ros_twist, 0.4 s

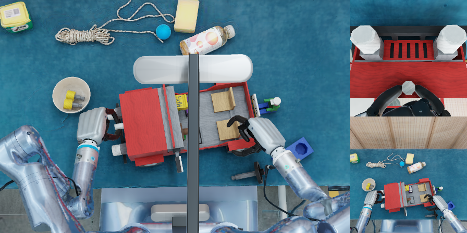R 286 -147 153, -14 94 -31, 99 16 5, 66, tips -38 90 125, -52 141 137, -53 87 95, -55 85 65, -70 83 53. L 328 178 122, 13 -78 -62, 99 16 0, 16, tips 19 102 111, 43 111 135, 38 76 82, 48 75 63, 62 70 51. Camera 49 14 1346, 25 0 -97, 0 -100 0

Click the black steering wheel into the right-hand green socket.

right_twist: {linear: {x: -0.071, y: -0.088, z: -0.025}, angular: {x: -0.21, y: -0.04, z: 0.00}}
right_gripper: {position: 0.081}
right_thumb: {thumb_x: -0.003, thumb_y: -0.007, thumb_z: 0.007}
right_index: {index_x: 0.001, index_y: 0.012, index_z: 0.000}
right_middle: {middle_x: 0.000, middle_y: 0.000, middle_z: 0.000}
right_ring: {ring_x: 0.000, ring_y: 0.000, ring_z: 0.000}
right_little: {little_x: 0.000, little_y: 0.000, little_z: 0.000}
left_twist: {linear: {x: 0.000, y: 0.000, z: 0.000}, angular: {x: 0.00, y: 0.00, z: 0.00}}
left_gripper: {position: 0.000}
left_thumb: {thumb_x: 0.000, thumb_y: 0.000, thumb_z: 0.000}
left_index: {index_x: 0.000, index_y: 0.000, index_z: 0.000}
left_middle: {middle_x: 0.000, middle_y: 0.000, middle_z: 0.000}
left_ring: {ring_x: 0.000, ring_y: 0.000, ring_z: 0.000}
left_little: {little_x: 0.000, little_y: 0.000, little_z: 0.000}
